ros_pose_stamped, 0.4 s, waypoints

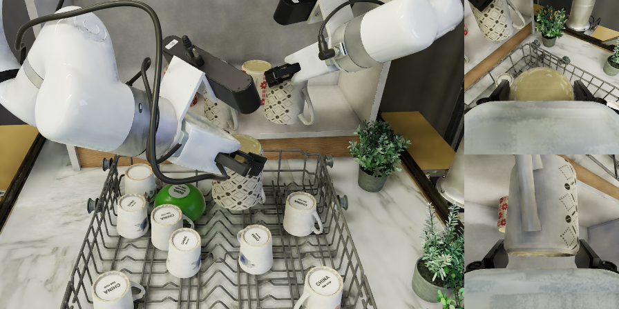R 95 -124 264, 71 41 -58, -51 86 0, 79. L -126 -14 239, 45 -68 -58, -83 -56 0, 80. Camera -619 48 601, 80 -8 -59, -9 -100 1
right_pose: {position: {x: 0.0953, y: -0.1243, z: 0.2635}, orientation: {x: -0.233, y: 0.856, z: 0.121, w: 0.445}}
right_gripper: {position: 0.0794}
left_pose: {position: {x: -0.1264, y: -0.0137, z: 0.2390}, orientation: {x: 0.783, y: -0.418, z: 0.405, w: 0.217}}
left_gripper: {position: 0.0798}

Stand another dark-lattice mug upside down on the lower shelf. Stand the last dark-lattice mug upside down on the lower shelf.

right_pose: {position: {x: 0.1671, y: -0.1000, z: 0.2311}, orientation: {x: -0.225, y: 0.849, z: 0.124, w: 0.461}}
right_gripper: {position: 0.0601}
left_pose: {position: {x: -0.1264, y: -0.0137, z: 0.2390}, orientation: {x: 0.783, y: -0.419, z: 0.405, w: 0.218}}
left_gripper: {position: 0.0598}
